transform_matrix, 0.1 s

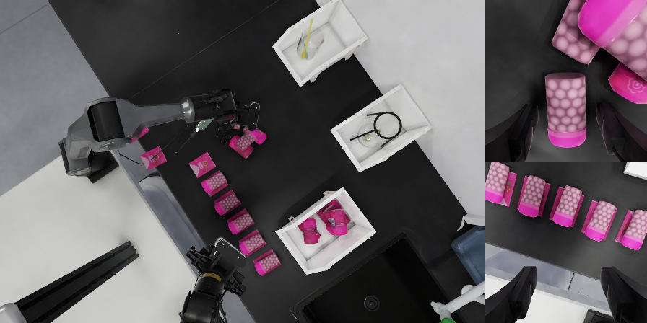R 179 -154 148, 19 10 -98, 32 -95 -3, 60. L 406 156 15, 1 0 -100, -70 -71 -1, 54. Camera 336 -26 935, 4 6 -100, 82 -57 0
right matrix: 0.927 0.324 0.190 0.179 0.311 -0.945 0.097 -0.154 0.212 -0.031 -0.977 0.148; gripper: 0.060
left matrix: 0.713 -0.701 0.007 0.406 -0.701 -0.713 0.004 0.156 0.003 -0.007 -1.000 0.015; gripper: 0.054

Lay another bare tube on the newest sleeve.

right matrix: 0.927 0.324 0.190 0.179 0.311 -0.945 0.098 -0.154 0.212 -0.031 -0.977 0.148
left matrix: 0.714 -0.701 0.006 0.406 -0.701 -0.714 0.002 0.156 0.003 -0.006 -1.000 0.015; gripper: 0.047
